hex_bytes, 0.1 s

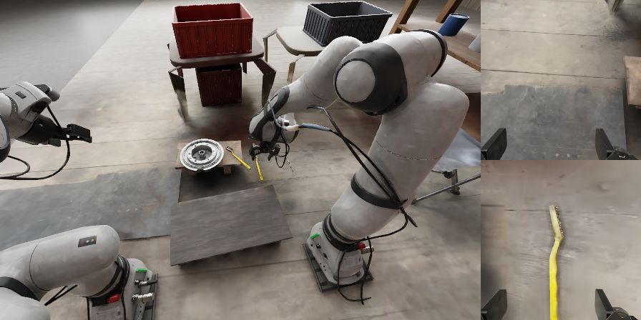R 106 764 621, -21 98 -3, 97 21 15, 87. L -522 426 418, -7 87 48, 99 -1 16, 89. Camera 821, 0 78 63, 100 0 0

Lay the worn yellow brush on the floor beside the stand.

7FF802822800800800382800800800800800800000
